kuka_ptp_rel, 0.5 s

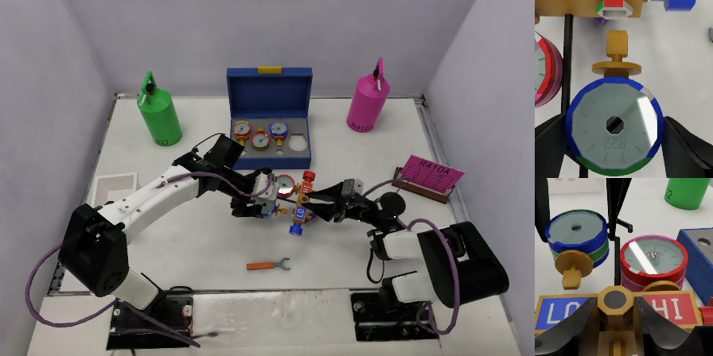R joints 13 79 11 79 -61 -1, 235 -99 162, 27 96 10, 94 -28 18, 22. L joints -38 88 67 -40 42 62, 233 19 148, -10 -77 -64, -95 27 -17, 58. Camera -173 20 939, 52 -1 -85, -2 -100 0

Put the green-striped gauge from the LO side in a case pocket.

R: GRIP(0.0)
L: PTP_REL {A1 -1.75, A2 2.46, A3 23.89, A4 -19.50, A5 -8.95, A6 -10.95}
L: GRIP(16.5)
